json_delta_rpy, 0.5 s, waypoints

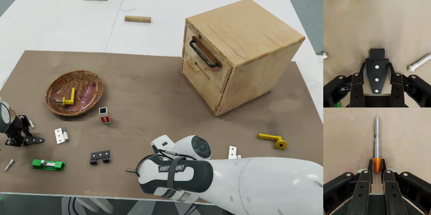R 273 67 17, 6 49 -87, 99 -12 0, 14. L 397 605 11, -1 0 -100, 100 2 -1, 43. Camera -2 -3 862, 57 3 -82, 5 -100 0

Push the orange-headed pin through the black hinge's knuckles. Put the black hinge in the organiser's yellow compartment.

{"right": {"position": {"x": 0.2, "y": -0.6, "z": 48.5}, "rotation": {"roll": 0.0, "pitch": 0.0, "yaw": -0.1}, "grip": 0.03}, "left": {"position": {"x": -1.8, "y": 0.0, "z": 48.2}, "grip": 0.38}}
